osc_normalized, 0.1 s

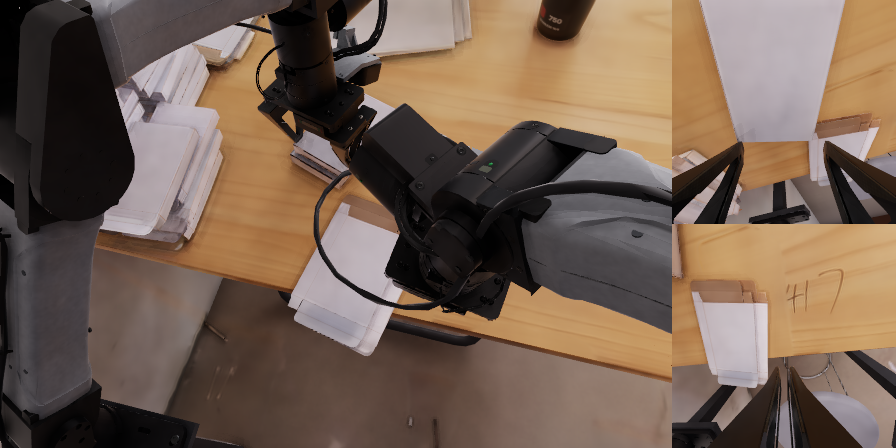R 226 -26 84, 17 8 -98, -19 -97 -11, 11. L 390 140 68, -8 -3 -100, -37 -93 6, 82. Camera 40 -10 558, 43 19 -88, 23 -97 -10

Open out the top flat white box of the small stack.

[0.007, 0.026, -0.020, -0.005, 0.013, -0.007, 0.80, -0.087, 0.008, -0.007, -0.041, -0.011, 0.025, 0.00]
